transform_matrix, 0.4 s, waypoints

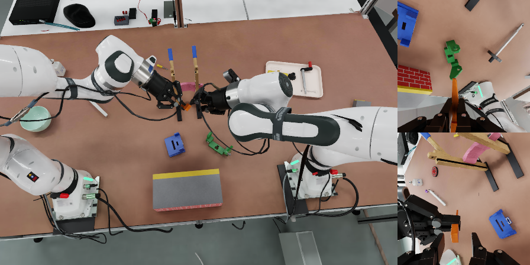R 190 -39 313, 30 65 -69, -28 -63 -72, 42. L 218 17 270, -30 -66 -69, 68 -66 32, 11. Camera -264 -18 1050, 42 -2 -91, -8 -100 -1
right matrix: 0.910 -0.283 0.302 0.190 -0.414 -0.634 0.653 -0.039 0.007 -0.720 -0.694 0.313; gripper: 0.042
left matrix: 0.663 0.683 -0.304 0.218 0.374 -0.655 -0.656 0.017 -0.648 0.321 -0.691 0.270; gripper: 0.011

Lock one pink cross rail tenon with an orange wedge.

right matrix: 0.914 -0.287 0.285 0.204 -0.405 -0.646 0.647 -0.016 -0.002 -0.707 -0.707 0.297; gripper: 0.043
left matrix: 0.664 0.682 -0.305 0.218 0.376 -0.658 -0.652 0.017 -0.646 0.318 -0.694 0.271; gripper: 0.000
